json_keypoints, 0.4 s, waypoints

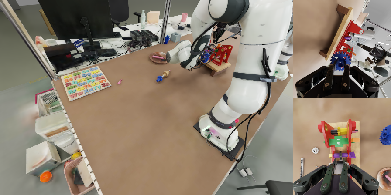R 445 -93 220, -7 -2 -100, 14 99 -3, 25. L 383 151 169, -25 -95 -17, 46 -27 85, 31. Camera 4 1086 669, 47 -45 -76, -62 -78 7
{"right": {"points": [453.6, -90.5, 339.3, 442.3, -115.7, 220.4, 448.5, -71.0, 218.9]}, "left": {"points": [412.6, 265.5, 189.3, 394.4, 144.2, 190.4, 371.2, 157.9, 147.3]}}

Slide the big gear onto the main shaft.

{"right": {"points": [453.5, -90.4, 339.5, 442.3, -115.3, 220.5, 448.3, -71.1, 219.1]}, "left": {"points": [358.8, 201.9, 152.2, 348.0, 82.2, 158.8, 336.2, 84.0, 142.8]}}
